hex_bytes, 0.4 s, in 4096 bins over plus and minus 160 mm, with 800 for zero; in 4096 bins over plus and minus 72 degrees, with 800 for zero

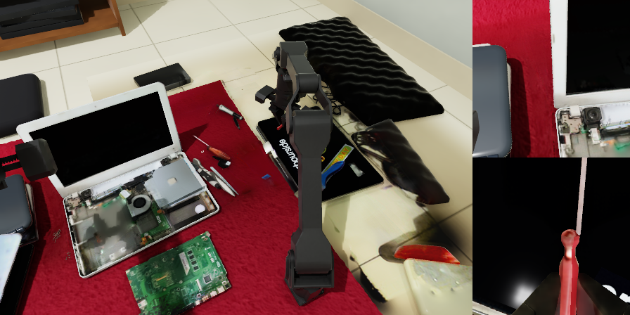R 141 650 686, 3 100 2, 72 -1 -69, 6. L -414 424 333, -31 65 69, 91 1 41, 86. Camera 707, 0 77 64, 100 0 0

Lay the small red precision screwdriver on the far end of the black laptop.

83B8297FA7FA808860FDC800800800800800800000
